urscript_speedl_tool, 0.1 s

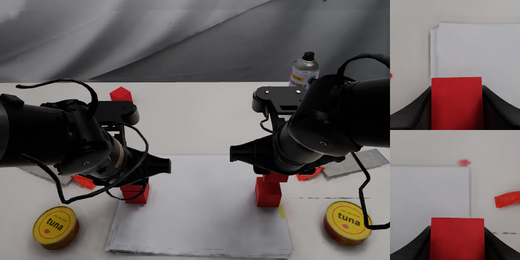R 122 391 322, 1 90 44, 100 1 -4, 40. L -134 410 327, 2 88 48, 100 0 -4, 40. Camera 488, -3 69 73, 100 4 0

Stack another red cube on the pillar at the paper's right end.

speedl(in_tool([-0.008, -0.006, 0.000, 0.00, 0.01, 0.03]), a=5) # right
rq_move(255) # right
speedl(in_tool([0.000, 0.000, 0.000, 0.00, 0.00, 0.00]), a=5) # left
rq_move(255) # left
